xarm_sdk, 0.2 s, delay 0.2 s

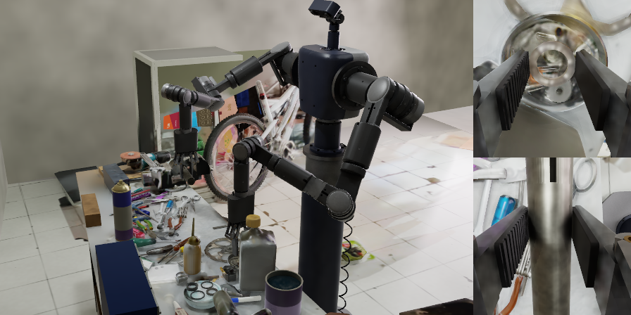R 524 -179 137, -2 -16 -99, -100 1 2, 30. L 481 321 58, 1 0 -100, -96 -28 -1, 36. Camera 994 1675 901, -32 -88 -34, -94 35 0
right.set_servo_cartesian([524.3, -178.6, 137.4, 178.8, -9.4, -90.3])
right.set_gripper_position(346)
left.set_servo_cartesian([480.6, 320.7, 58.3, -179.6, 0.1, -73.7])
left.set_gripper_position(413)

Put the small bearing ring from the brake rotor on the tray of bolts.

right.set_servo_cartesian([524.2, -178.6, 137.1, 178.8, -9.4, -90.2])
right.set_gripper_position(261)
left.set_servo_cartesian([476.5, 323.9, 58.8, -179.7, 0.1, -75.3])
left.set_gripper_position(355)
